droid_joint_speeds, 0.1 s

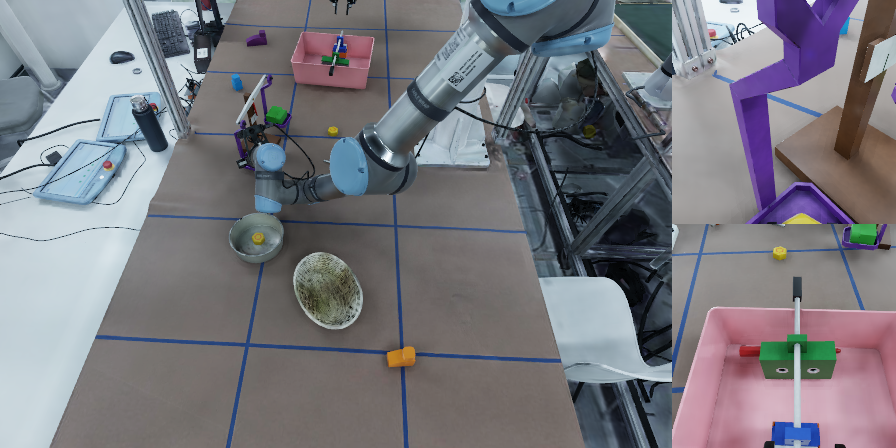R joints 71 -99 95 -22 154 -20, 410 -540 209, 7 56 -82, 99 -11 1, 44. L joints -45 -141 -28 -192 -111 -22, 695 152 40, 39 -64 -66, -85 -52 0, 36. Camera 366 1136 1015, 2 -59 -81, -100 -4 0

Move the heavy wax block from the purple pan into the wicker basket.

[0.00, 0.00, 0.00, 0.00, 0.00, 0.00, 0.50, -0.06, 0.20, -0.53, 0.32, -0.06, 0.00, 1.00]
